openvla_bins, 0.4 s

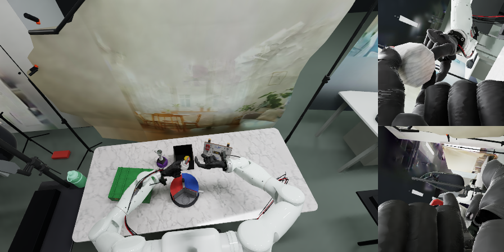R 66 174 1061, -76 -36 55, 62 -13 77, 50, tips -7 -106 205, -5 -171 204, -9 -122 125, 3 -126 100, 12 -120 79. L -28 237 1031, 67 -34 -66, 70 -1 71, 44, tips -30 112 221, -23 165 202, -22 124 120, -8 125 110, 5 126 101. Camera 1296, -3 -62 -78

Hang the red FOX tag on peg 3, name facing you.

122 139 94 138 109 127 128 128 128 128 128 128 128 128 128 128 128 128 128 128 128 128 127 123 124 102 172 145 81 128 128 128 128 128 128 128 128 128 128 128 128 128 128 128
